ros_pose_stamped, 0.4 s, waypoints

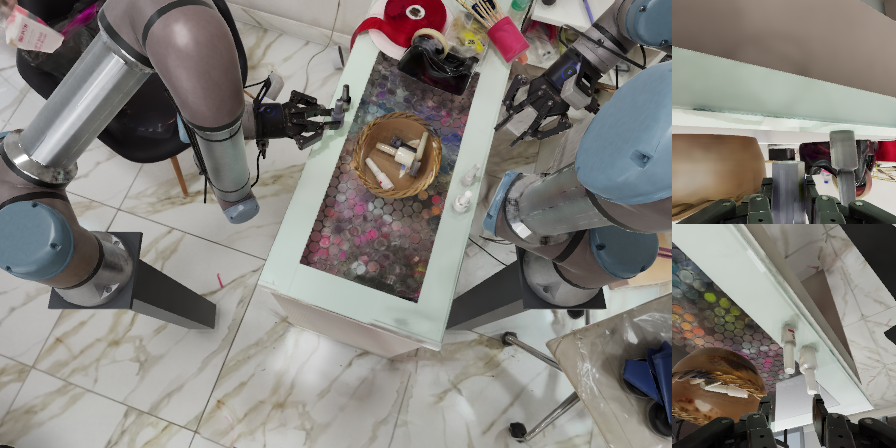R 233 -346 154, -41 56 -72, -81 -59 -1, 37. L 329 -10 56, 17 -97 -20, 99 17 2, 28. Camera -206 -8 897, 33 -1 -95, 0 -100 1
right_pose: {position: {x: 0.2327, y: -0.3462, z: 0.1543}, orientation: {x: -0.828, y: 0.419, z: 0.332, w: 0.171}}
right_gripper: {position: 0.0372}
left_pose: {position: {x: 0.3289, y: -0.0095, z: 0.0563}, orientation: {x: 0.504, y: 0.587, z: -0.401, w: 0.491}}
left_gripper: {position: 0.0277}

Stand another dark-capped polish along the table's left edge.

right_pose: {position: {x: 0.2328, y: -0.3463, z: 0.1544}, orientation: {x: -0.828, y: 0.419, z: 0.331, w: 0.170}}
right_gripper: {position: 0.0371}
left_pose: {position: {x: 0.3296, y: -0.0074, z: 0.0370}, orientation: {x: 0.506, y: 0.582, z: -0.398, w: 0.497}}
left_gripper: {position: 0.0004}
